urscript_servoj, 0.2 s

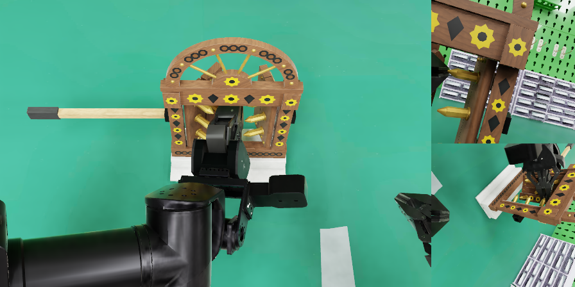R joints -51 -84 83 -133 -62 18 -15, 422 -204 183, 69 45 -57, 65 -73 21, 0. L joints -56 26 -97 -95 18 50 51, 595 32 179, 98 -18 1, -4 -25 -97, 0. Camera 140 55 832, 50 0 -86, 1 -100 0
servoj([-0.8953, -1.4676, 1.4422, -2.3192, -1.0881, 0.3086, -0.2578]) # right
rq_move(255) # right
servoj([-0.9814, 0.4523, -1.6856, -1.6599, 0.3084, 0.8718, 0.8907]) # left
rq_move(255) # left

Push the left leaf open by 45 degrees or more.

sync()
